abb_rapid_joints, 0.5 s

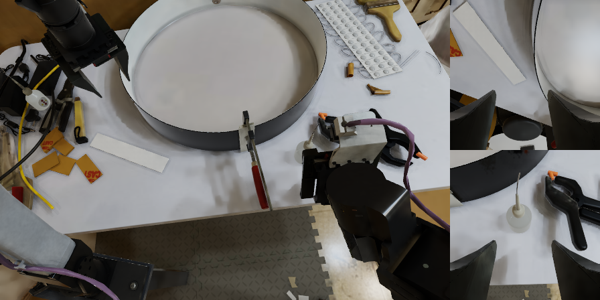R joints 54 72 30 10 35 19, 265 -97 98, 87 22 -43, 25 -97 2, 63. L joints 1 106 105 -81 -8 -45, 345 320 175, 12 15 -98, 74 -68 -1, 59. Camera 58 5 560, 41 16 -90, 18 -98 -9
T_ROB_R: MoveAbsJ [53.8,72.4,29.8,10.4,35.3,19.0], vmax, fine, tool0;
T_ROB_R: g_MoveTo 62.6;
T_ROB_L: MoveAbsJ [1.3,105.9,104.6,-81.4,-8.3,-45.2], vmax, fine, tool0;
T_ROB_L: g_MoveTo 58.7;

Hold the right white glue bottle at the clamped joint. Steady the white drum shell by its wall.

T_ROB_R: MoveAbsJ [53.9,73.1,30.3,10.2,35.5,19.4], vmax, fine, tool0;
T_ROB_R: g_MoveTo 62.4;
T_ROB_L: MoveAbsJ [1.3,105.9,104.6,-81.4,-8.4,-45.2], vmax, fine, tool0;
T_ROB_L: g_MoveTo 59.6;
